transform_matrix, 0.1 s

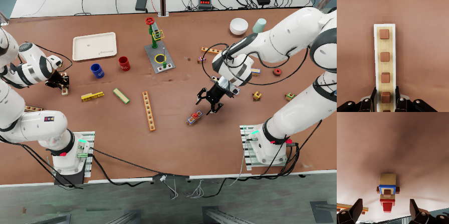R 159 -191 63, -43 56 -71, -80 -61 0, 80. L 375 636 17, 0 0 -100, 20 -98 0, 32. Camera -257 11 1030, 39 -1 -92, -5 -100 -1
right matrix: 0.432 -0.795 -0.426 0.159 -0.566 -0.607 0.558 -0.191 -0.702 0.000 -0.712 0.063; gripper: 0.080
left matrix: 0.979 0.204 0.000 0.375 0.204 -0.979 -0.003 0.636 -0.001 0.003 -1.000 0.017; gripper: 0.032

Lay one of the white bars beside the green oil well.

right matrix: 0.433 -0.795 -0.425 0.159 -0.567 -0.606 0.558 -0.191 -0.701 -0.001 -0.713 0.063
left matrix: 0.979 0.202 0.000 0.375 0.202 -0.979 -0.002 0.635 0.000 0.002 -1.000 0.034; gripper: 0.000
